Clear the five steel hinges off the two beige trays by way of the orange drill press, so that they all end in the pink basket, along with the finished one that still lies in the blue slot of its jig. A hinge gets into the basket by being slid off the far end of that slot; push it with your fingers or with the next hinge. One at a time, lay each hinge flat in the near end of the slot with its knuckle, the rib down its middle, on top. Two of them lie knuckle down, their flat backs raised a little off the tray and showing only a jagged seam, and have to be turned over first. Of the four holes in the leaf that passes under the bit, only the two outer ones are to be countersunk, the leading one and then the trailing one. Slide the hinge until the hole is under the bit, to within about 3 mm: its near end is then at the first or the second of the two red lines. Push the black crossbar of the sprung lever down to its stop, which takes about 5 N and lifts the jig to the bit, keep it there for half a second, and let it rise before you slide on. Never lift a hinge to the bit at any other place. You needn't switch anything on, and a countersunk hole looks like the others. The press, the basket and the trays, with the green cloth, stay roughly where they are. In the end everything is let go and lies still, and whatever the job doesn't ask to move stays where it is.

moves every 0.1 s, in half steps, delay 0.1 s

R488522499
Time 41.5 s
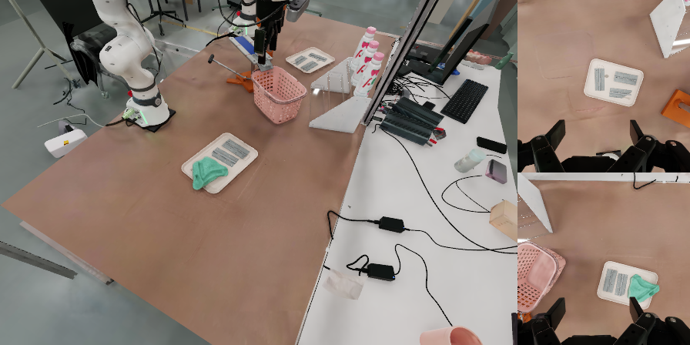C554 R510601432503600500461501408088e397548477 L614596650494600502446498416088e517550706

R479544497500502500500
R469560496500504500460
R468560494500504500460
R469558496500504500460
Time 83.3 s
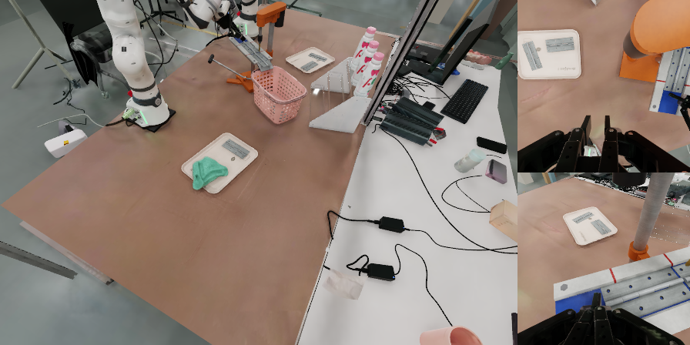C554 R486663595569571517524500403000e397549503 L526619628500600500425500434022e467548732

R506496486 L500498504
R509498482 L503498505
R507498483 L503498505
R503500487 L500498504
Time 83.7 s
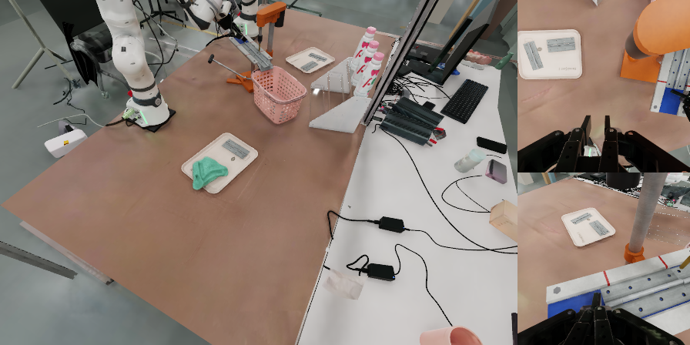C554 R488663593569571517524500403000e397549502 L526619628500600500425500434022e467548732

R502500486
R505502484
R507502483
R503502487
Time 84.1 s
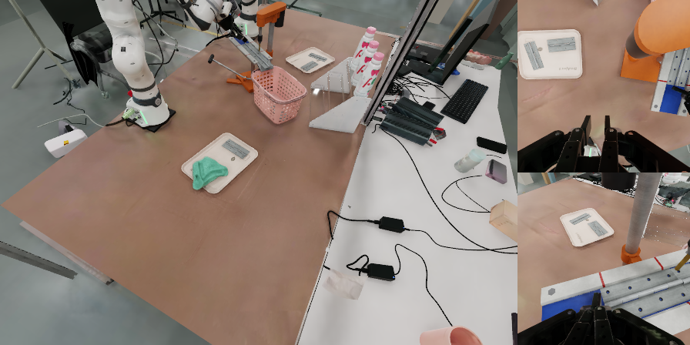C554 R489663591569571517524500403000e396549501 L526619629500600500425500434022e467548732

R497500495
R498500496
hold
hold
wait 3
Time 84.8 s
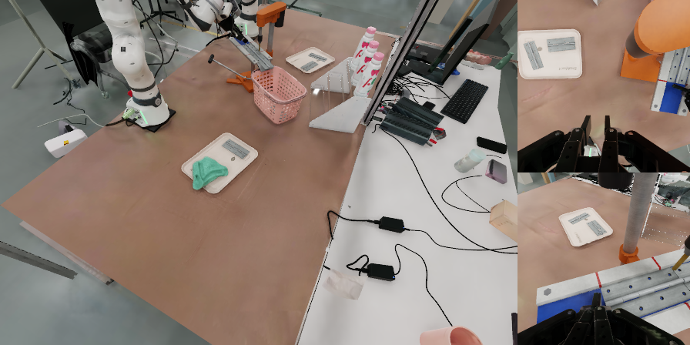C554 R489663590569571517524500403000e396549501 L526619629500600500425500434022e467548732

hold
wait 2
R479484497
R459468494499500503500
R436472485497502508500
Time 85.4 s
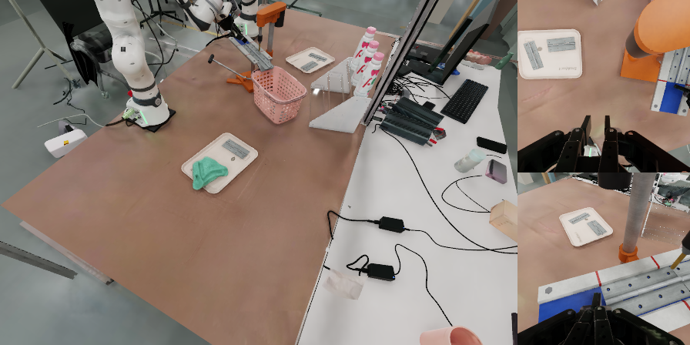C554 R487661590568571517524500403000e394548500 L526619629500600500425500434022e467548732

R429492480495504516500
R431508479494504519500
R435508482495504521500
R434512480493506522500
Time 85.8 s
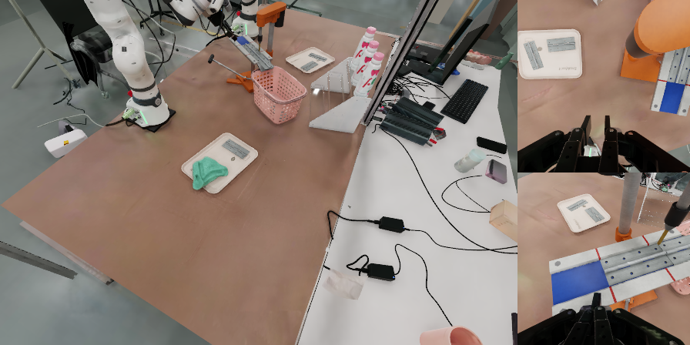C554 R473659586561578514522500402000e380546497 L526619629500600500425500434022e467548732

R434524475491508527500
R437526478492508529500
R437528478493508530500
R437528478493508530500
